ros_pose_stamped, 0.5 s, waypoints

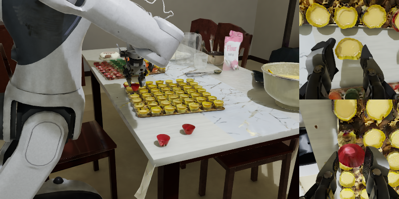R 292 147 68, 3 34 -94, 100 -10 0, 39. L 399 310 77, -2 -34 -94, -100 7 0, 36. Camera -46 -941 450, 32 87 -37, 94 -35 0
right_pose: {position: {x: 0.2916, y: 0.1470, z: 0.0678}, orientation: {x: -0.730, y: -0.661, z: -0.128, w: 0.116}}
right_gripper: {position: 0.0390}
left_pose: {position: {x: 0.3992, y: 0.3097, z: 0.0774}, orientation: {x: 0.672, y: -0.720, z: 0.118, w: 0.127}}
left_gripper: {position: 0.0357}

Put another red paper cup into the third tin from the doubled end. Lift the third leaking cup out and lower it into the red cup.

right_pose: {position: {x: 0.2861, y: 0.1602, z: 0.0631}, orientation: {x: -0.721, y: -0.670, z: -0.127, w: 0.118}}
right_gripper: {position: 0.0349}
left_pose: {position: {x: 0.3992, y: 0.3096, z: 0.0782}, orientation: {x: 0.672, y: -0.720, z: 0.118, w: 0.127}}
left_gripper: {position: 0.0326}
